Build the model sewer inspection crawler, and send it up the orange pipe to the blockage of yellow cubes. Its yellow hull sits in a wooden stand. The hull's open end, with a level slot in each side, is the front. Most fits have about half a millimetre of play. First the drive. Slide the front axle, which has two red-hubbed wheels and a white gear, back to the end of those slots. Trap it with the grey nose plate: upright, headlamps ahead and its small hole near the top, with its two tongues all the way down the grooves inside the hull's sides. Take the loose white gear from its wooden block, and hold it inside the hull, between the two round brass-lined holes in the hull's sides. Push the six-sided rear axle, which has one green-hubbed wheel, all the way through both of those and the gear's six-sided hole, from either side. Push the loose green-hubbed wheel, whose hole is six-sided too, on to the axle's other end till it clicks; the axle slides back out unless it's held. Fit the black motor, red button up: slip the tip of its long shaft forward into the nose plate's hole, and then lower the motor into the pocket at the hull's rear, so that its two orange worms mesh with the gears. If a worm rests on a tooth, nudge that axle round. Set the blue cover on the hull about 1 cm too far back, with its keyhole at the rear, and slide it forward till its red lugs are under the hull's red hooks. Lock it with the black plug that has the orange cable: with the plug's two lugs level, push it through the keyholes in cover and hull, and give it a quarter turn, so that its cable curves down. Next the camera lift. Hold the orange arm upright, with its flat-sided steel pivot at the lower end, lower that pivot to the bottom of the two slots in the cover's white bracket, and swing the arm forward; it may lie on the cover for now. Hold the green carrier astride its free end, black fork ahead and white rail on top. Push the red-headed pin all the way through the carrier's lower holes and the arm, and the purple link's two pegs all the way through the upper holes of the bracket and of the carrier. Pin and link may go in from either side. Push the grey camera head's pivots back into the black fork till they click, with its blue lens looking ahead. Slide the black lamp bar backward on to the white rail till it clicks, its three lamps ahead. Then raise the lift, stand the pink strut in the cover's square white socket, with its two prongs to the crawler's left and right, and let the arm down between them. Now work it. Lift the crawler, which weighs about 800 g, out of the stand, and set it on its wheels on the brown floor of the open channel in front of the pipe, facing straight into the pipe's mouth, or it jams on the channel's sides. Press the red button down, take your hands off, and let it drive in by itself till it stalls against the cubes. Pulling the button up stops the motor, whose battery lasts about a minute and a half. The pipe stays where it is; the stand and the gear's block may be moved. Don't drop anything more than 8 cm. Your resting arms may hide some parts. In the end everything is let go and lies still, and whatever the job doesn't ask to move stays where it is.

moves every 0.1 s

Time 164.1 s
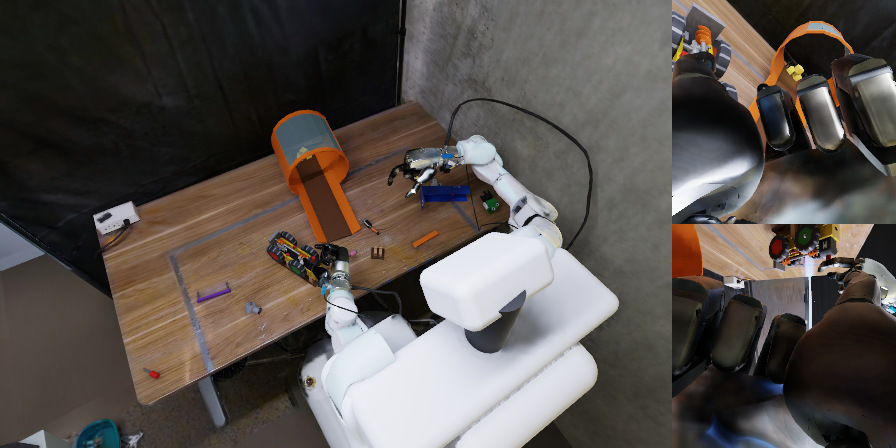C556 R556747447441550437580542458057e640724400 L483772402420513558559501581047e525749258

R567521526502527488500
R560522524501527484500e551498447
R554522522501526482500e543498447
R548520520501525482500
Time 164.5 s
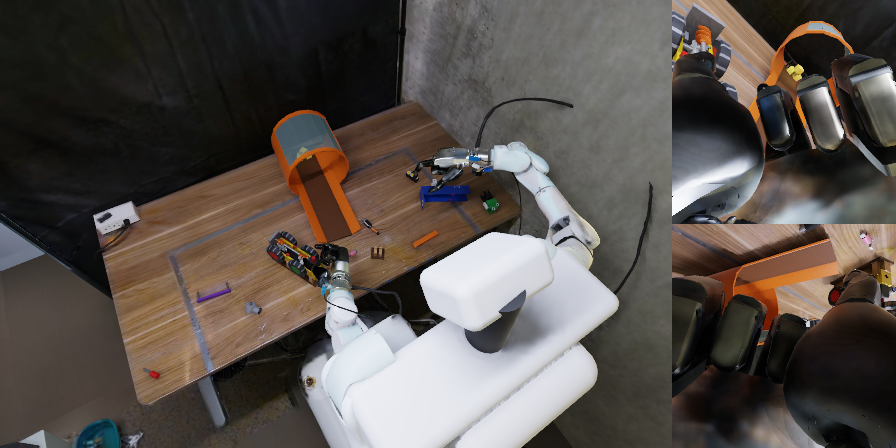C556 R578756459435566463567527431057e659723381 L483772402420513558559501581047e525749258

R542521519501524481500
R538521518501523480500
R534520518501522480500
R531519518501521479500
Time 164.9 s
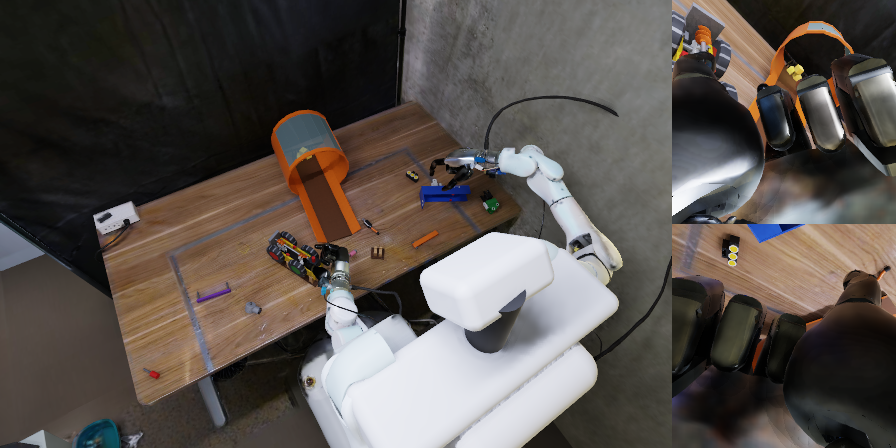C556 R594765469448584484545511412057e666723367 L483772402420513558559501581047e525749258

R528520519501520479500
R524520520502520478500
R521522521502519478500
R517523520501517477500
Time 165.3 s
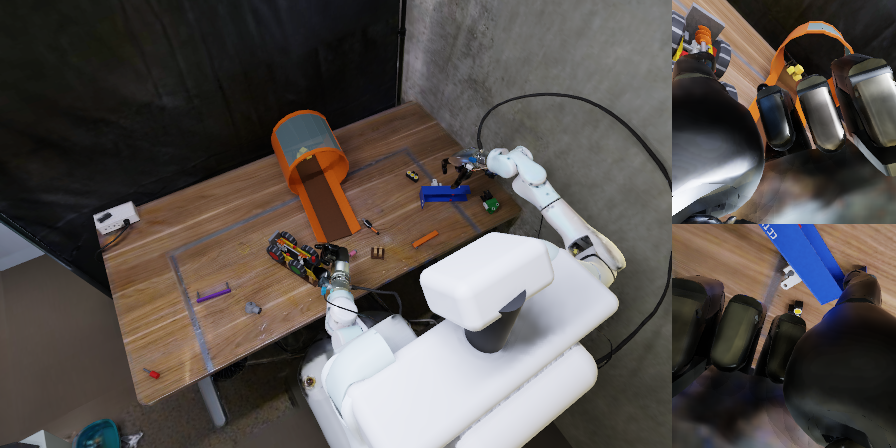C556 R608774478475597497518502402057e667722368 L483772402420513558559501581047e525749258

R513526522501515479500
R509527523502513480500
R504531518501508486500
R500531513500505491500
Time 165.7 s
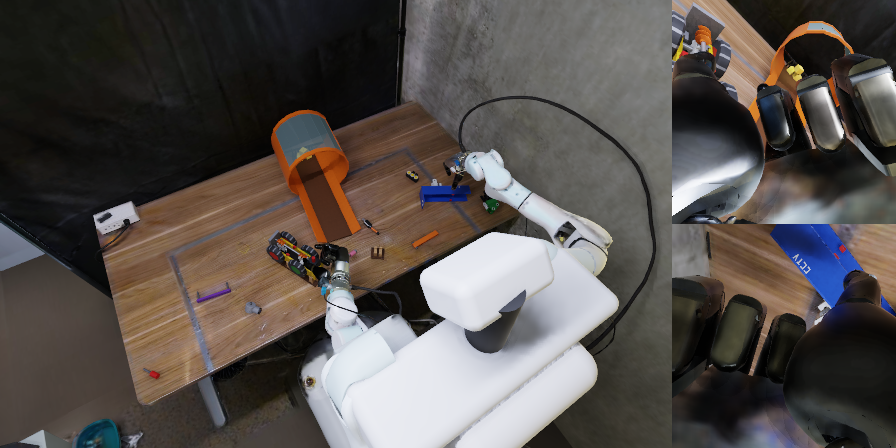C556 R613786485498600501501501400057e662720378 L483772402420514558559501581047e525749258

R500519508500502496500
R498505504
R499498503
hold
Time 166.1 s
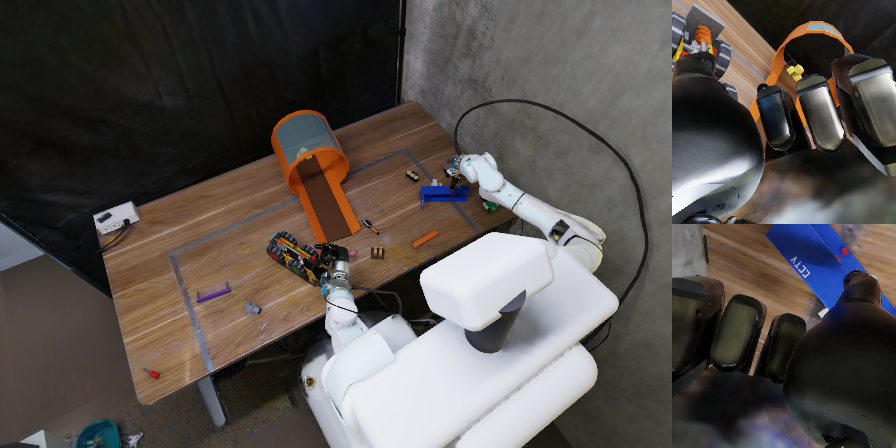C556 R613789486500600501500501400057e661721381 L483772402420514558559501581047e525749258

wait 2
R500508501
R500515501
R500518499
R500515498
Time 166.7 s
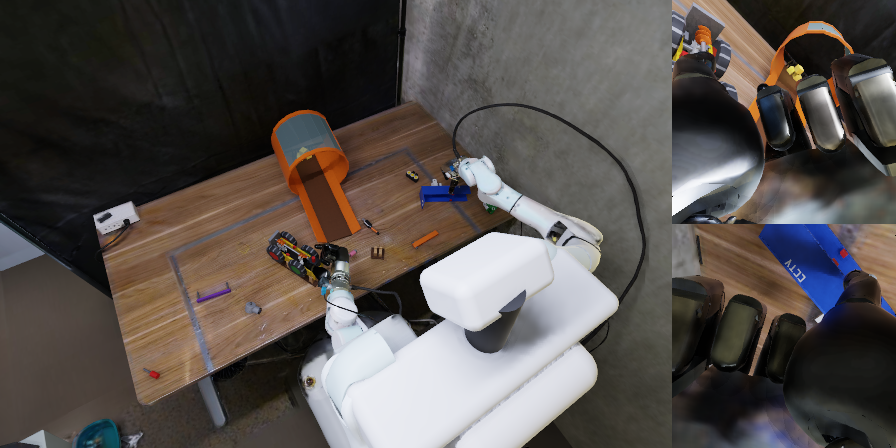C556 R613794487500600501501501400057e660723380 L483772402420514558559501581047e525749258

R500511499
R500509499
R499508500
R499508500
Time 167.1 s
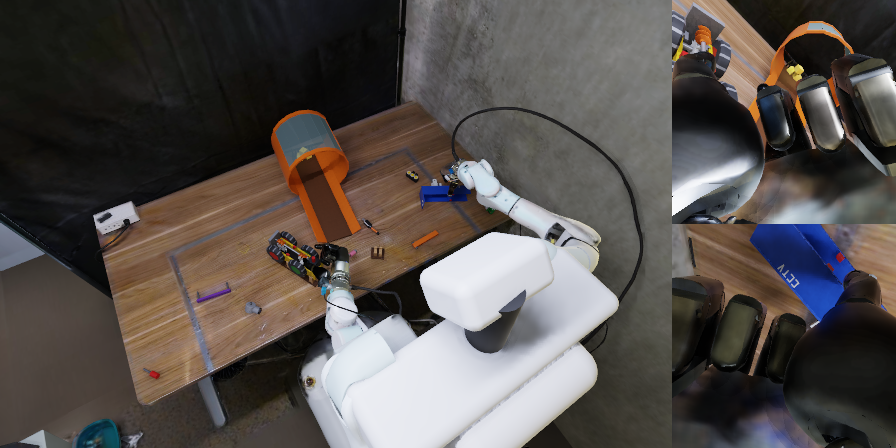C556 R613797487500600501501501400057e659724380 L483772402420514558559501581047e525749258

R500508500
R500509499
R500506499
R499503499500500499460
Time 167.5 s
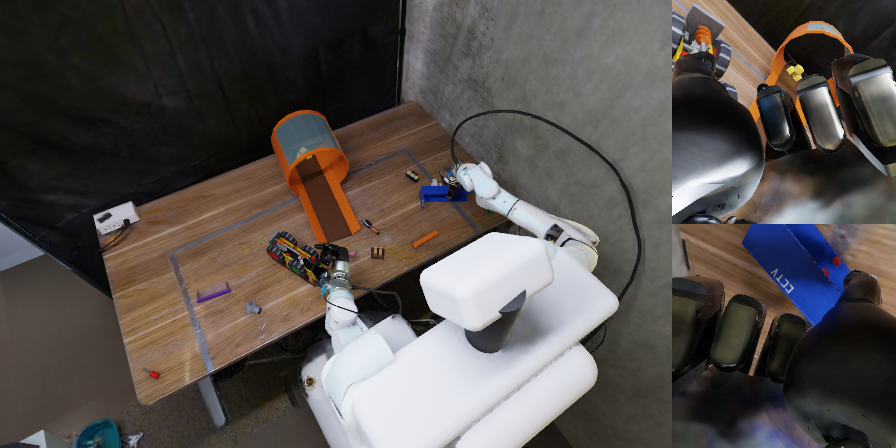C556 R613799487500600501501501400048e658725380 L483772403420514558559501581047e525749258

R500501500500500499460
R500501500500500500465
R500501500500500500465
R500501500500500500465
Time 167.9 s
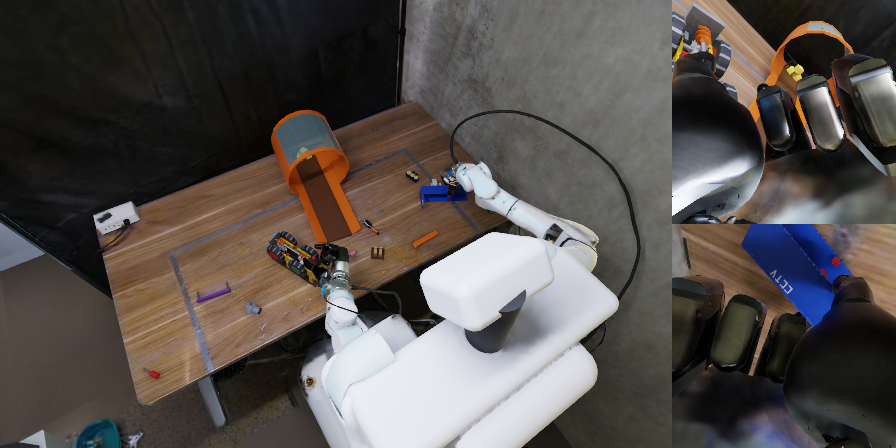C556 R613799487501600501501501400038e658725380 L483772403420514558559501581047e525749258

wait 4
R497482498499499501490
R494463496499499503490
R476453490499493510490
R460457482497487516490
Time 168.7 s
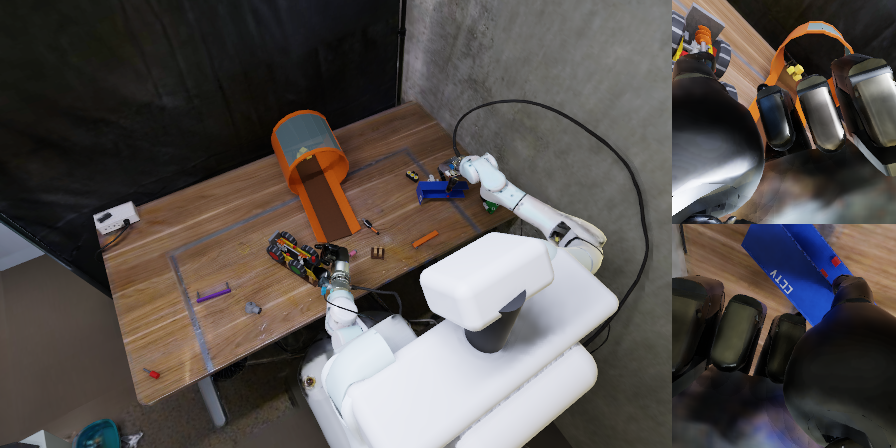C556 R606788483491600497508497400038e661722379 L483772403420514558559501581047e525749258

R452465474495485519490
R451467473495485521490
R450467473495485521490
R450468474495485521490
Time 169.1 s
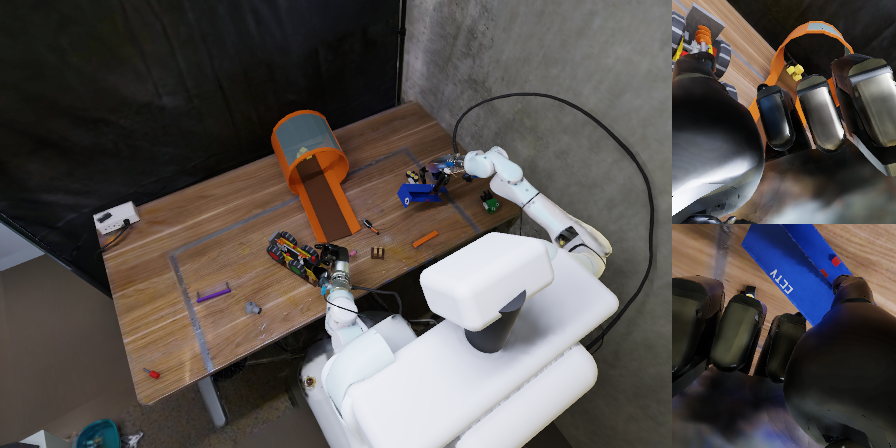C556 R584777470465592482531494405038e662723375 L483772403420514558559501581047e525749258

R450468475495485521490
R450467476495486522490
R449467477495486522490
R447469475495485521490e488506512
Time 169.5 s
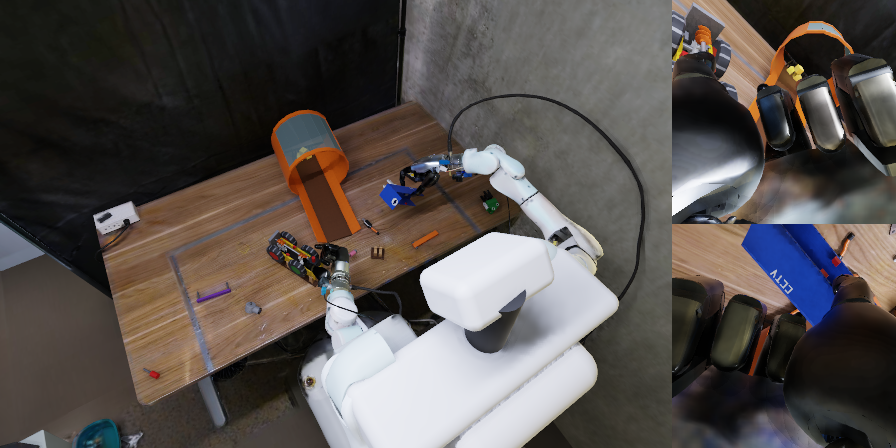C556 R563765459444576465552499414038e659727377 L483772403420514558559501581047e525749258

R447470474495485521490e485507516
R447471474495485521490
R447471474494484521490
R445470473494484521490
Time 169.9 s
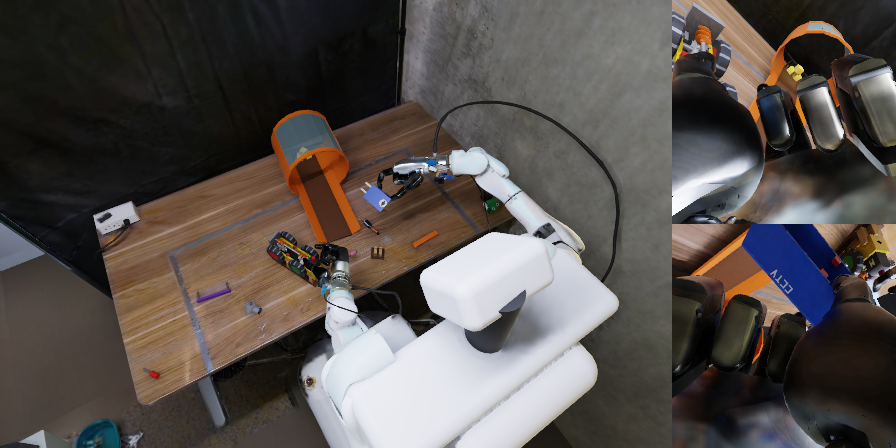C556 R545756448436557449566508425038e652731382 L483772403420514558559501581047e525749258

R445469474495485521490
R443468473495484522490
R443468473494484522490
R443467473494484523490
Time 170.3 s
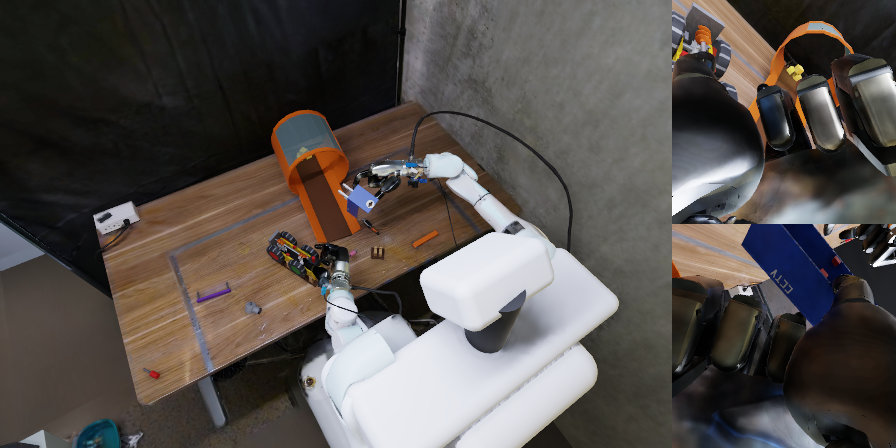C556 R520744435436529428577525442038e632739390 L483772403420514558559501581047e525749258

R446468474494485521490
R449471476495486519490
R457474480496489517490
R462477483496490515490
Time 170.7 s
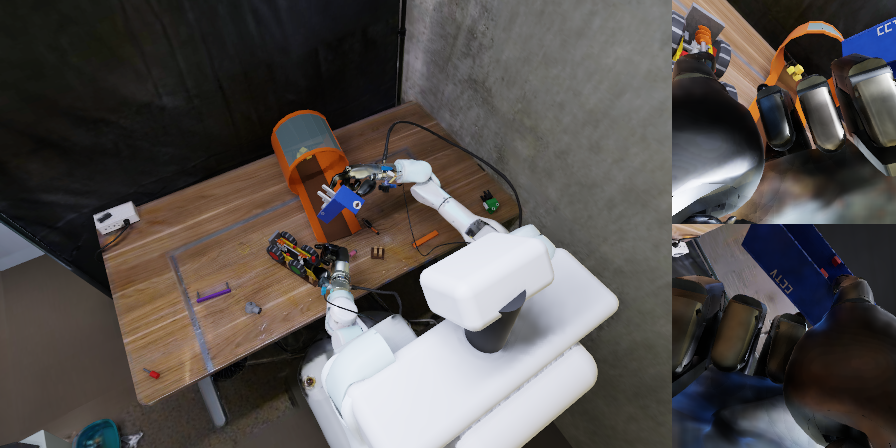C556 R503735426446509416578541453038e611742395 L483772403420514558559501581047e525749258

R478485491498494508490
R490491498500498503490e491496505
R500495502
R501499502
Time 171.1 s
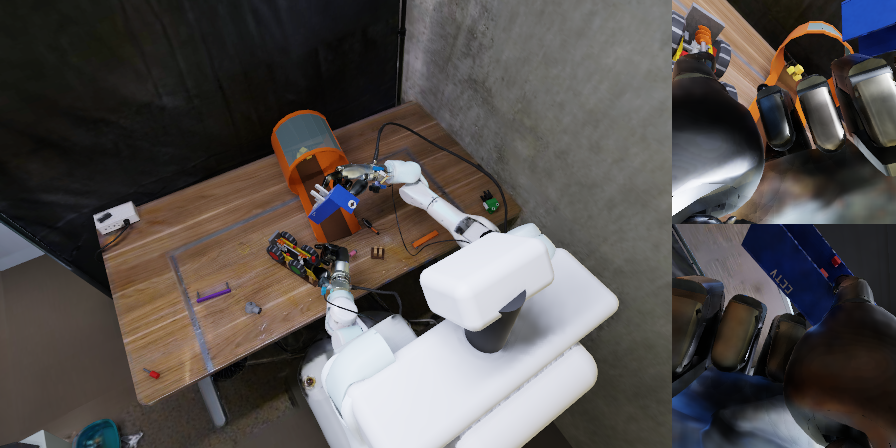C556 R498732424449505414578544456038e604741397 L483772403420514558559501581047e525749258

R501499502
R501498502
R501498501
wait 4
L485488500501499508520
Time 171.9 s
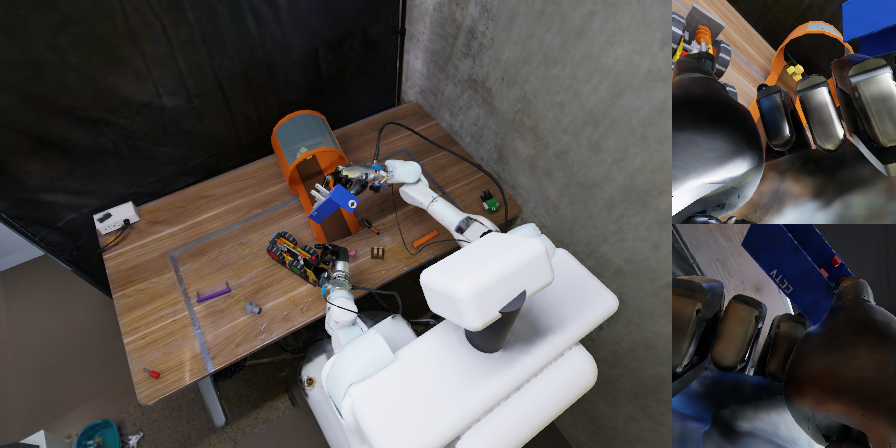C556 R499732424448505414578544456038e605741397 L482772402419512558558502581052e524750259

L470477500502497516520
L461464502504495524510
L460459505505495528500
L467457507506495528500
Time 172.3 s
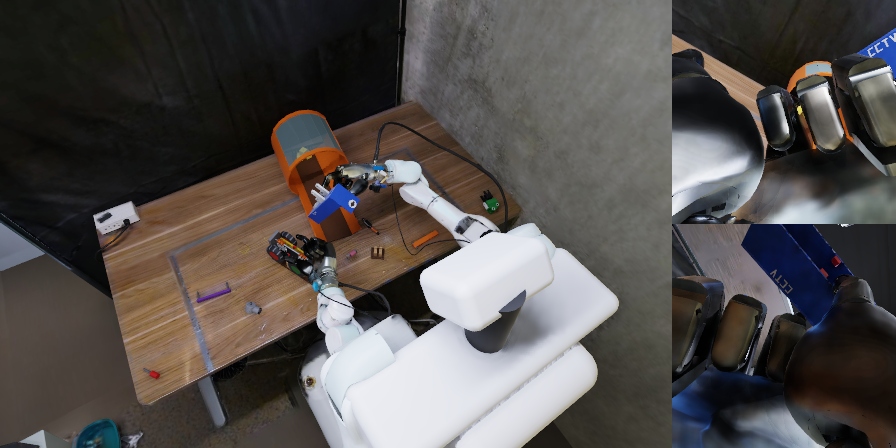C556 R499732424448505415578545456038e605741397 L467757403417481551549516586065e517751259

L471457508507494528500
L477456508509494528500
L481455507509495528500
L486455505509495528500
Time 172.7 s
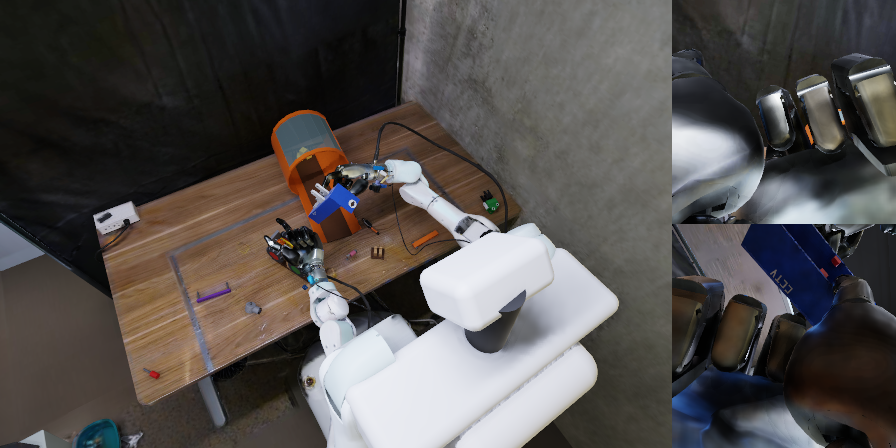C556 R499732424448505415578545456038e605741397 L457738405428442539533522592065e508753264

L488454504510494528500
L492456504511494527500
L495456503512495527500
L500457502512495527500
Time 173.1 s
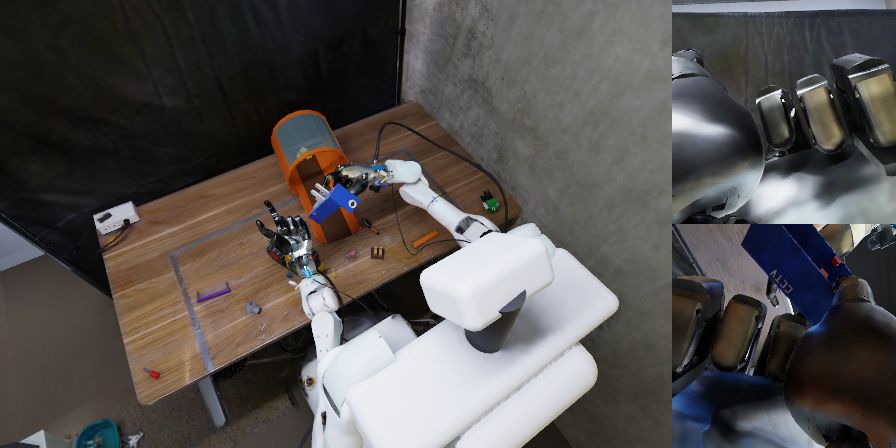C556 R499732424448505415578545456038e605741397 L454719405454414521517515597065e500755271

L502458501512495527500e481503524
L506459500513495527500
L506461498513495526500
L509464497513496526500
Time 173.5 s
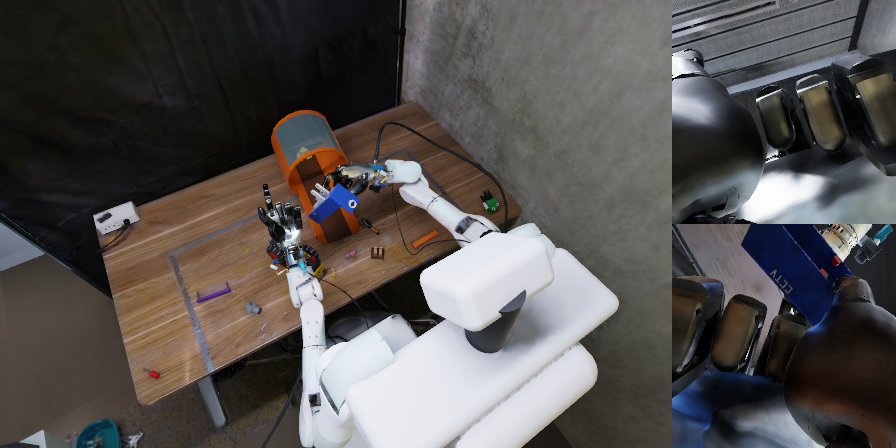C556 R499732424448505415578545456038e605741397 L457702404490401501507501600065e492756281

L512466496514496527500
L514469497514495527500
L516471497514495527500
L518475497514496527500
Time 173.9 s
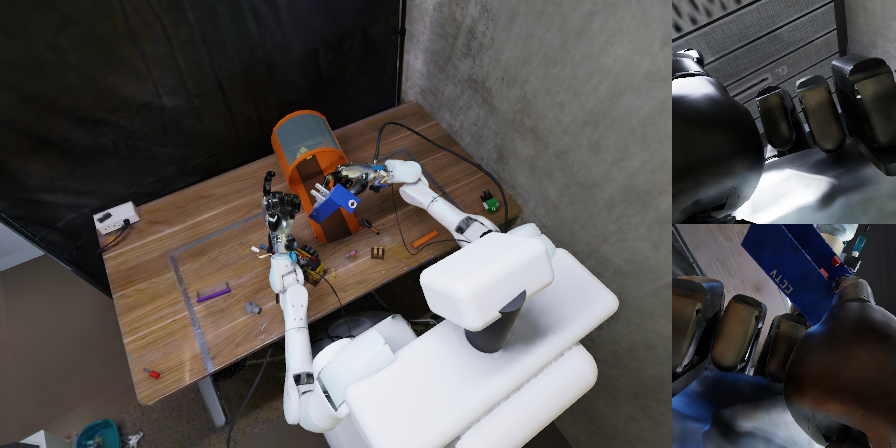C556 R499732424448505415578545456038e605741397 L465690402528406482504482598065e483754293

L520478497513497527500
L521482497513497527500
L522485497513497528500
L522489499513497528500
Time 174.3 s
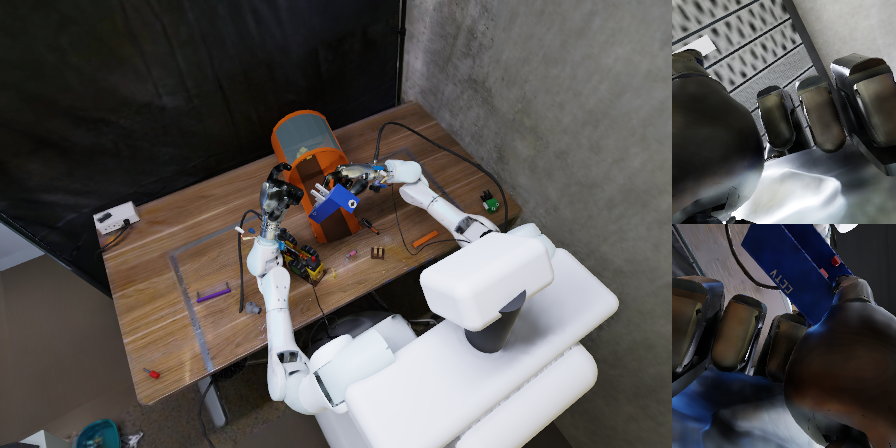C556 R499732424448505415578545456038e605741397 L475684400562429467511466594065e474749305

L522492499513497527500
L522495501512497527500
L521498502512497528500
L519501503512498529500
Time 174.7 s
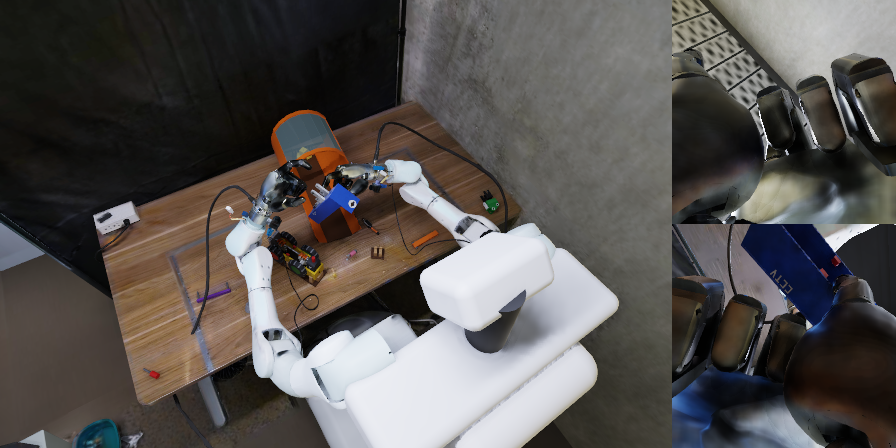C556 R499732424448505415578545456038e605741397 L485683399585465460523457587065e465741316

L517503504511498529500
L515506506510497528500
L514508507510497529500e459453513
L513513510509497530500
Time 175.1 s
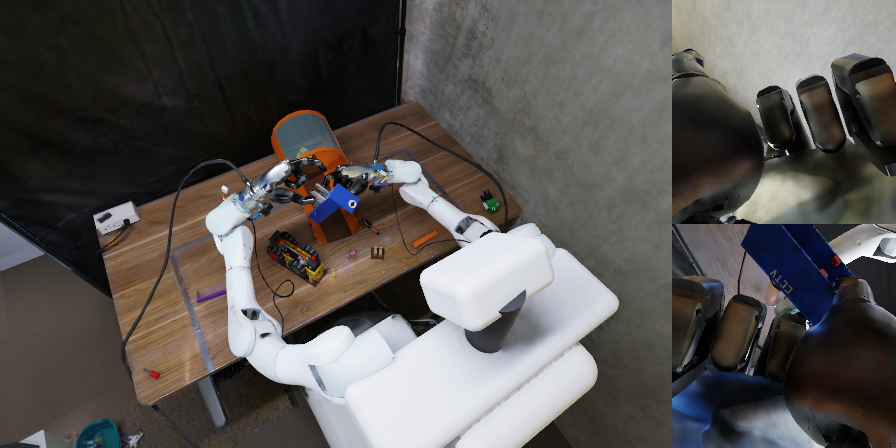C556 R499732424448505415578545456038e605741397 L491686401592507463536456582065e453727324

L513515511508497531500
L509516513506497531500
L504513513507496530500
L499513514506495530500
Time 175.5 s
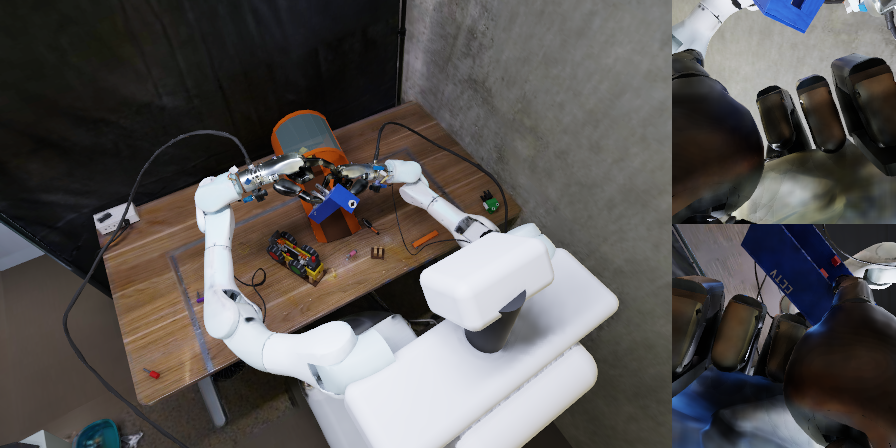C556 R499732424448505415578545456038e605741397 L495694406581550470549468581065e444711328

L497511515506494529500e482458502
L494509516505494529500e482455499
L492511516504494530500
L494509516503494527500
